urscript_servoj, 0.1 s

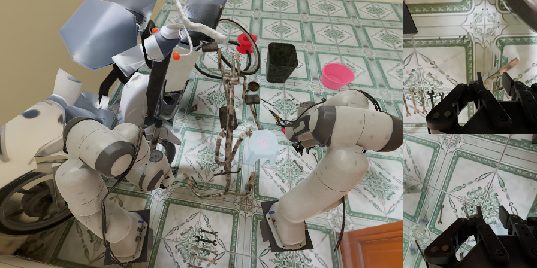R joints 16 8 -38 -150 -26 143 -7, 323 -592 366, -30 -24 -92, -14 97 -21, 33. L joints -35 14 -6 -170 -10 183 74, 235 210 278, -1 0 -100, 96 -27 -1, 39. Camera -167 18 1434, 53 -2 -85, -7 -100 -2
servoj([0.2729, 0.1314, -0.6647, -2.6242, -0.4569, 2.4924, -0.1232]) # right
rq_move(158) # right
servoj([-0.6122, 0.2494, -0.1017, -2.9640, -0.1819, 3.1977, 1.2925]) # left
rq_move(142) # left

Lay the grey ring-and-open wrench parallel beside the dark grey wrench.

servoj([0.1086, 0.4744, -0.5681, -2.4472, -0.2614, 2.6917, -0.2840]) # right
rq_move(156) # right
rq_move(144) # left
